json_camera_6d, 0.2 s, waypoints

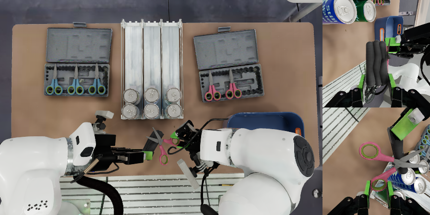R 51 98 653, -59 5 81, -50 -81 -32, 34. L -50 135 620, 79 10 60, 60 -3 -80, 43. Camera 856, 3 -5 -100
{"right": {"position": [0.051, 0.098, 0.653], "rotation": [-0.635, 0.589, -0.500, -0.497, -0.807, -0.320], "gripper": 0.034}, "left": {"position": [-0.050, 0.135, 0.620], "rotation": [0.065, -0.994, 0.086, 0.603, -0.029, -0.797], "gripper": 0.043}}

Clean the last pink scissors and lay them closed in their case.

{"right": {"position": [0.051, 0.100, 0.655], "rotation": [-0.634, 0.590, -0.501, -0.499, -0.806, -0.317], "gripper": 0.000}, "left": {"position": [-0.054, 0.128, 0.613], "rotation": [0.067, -0.994, 0.089, 0.598, -0.031, -0.801], "gripper": 0.002}}
